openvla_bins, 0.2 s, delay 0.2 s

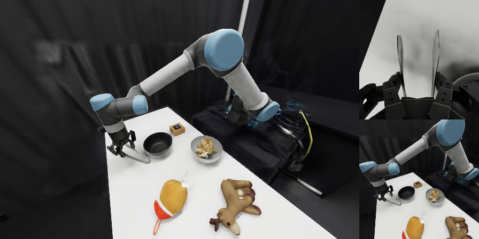R -276 166 556, 6 83 55, 50 -51 70, 54. Camera 524, -6 -83 -56

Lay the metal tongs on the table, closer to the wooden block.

128 128 128 128 128 128 42
